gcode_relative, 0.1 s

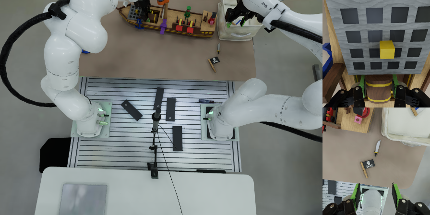R 387 -380 253, 0 0 -100, 18 -98 0, 62. L 593 67 42, -3 -18 -98, 99 -17 0, 47. Camera -240 -26 1003, 25 0 -97, 3 -100 1

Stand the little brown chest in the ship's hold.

T1 G91 G1 X0.0 Y0.0 Z0.0 A0.0 B0.0 C0.0 S62.5
T2 G91 G1 X-0.1 Y0.3 Z-3.1 A0.0 B0.0 C0.0 S6.8
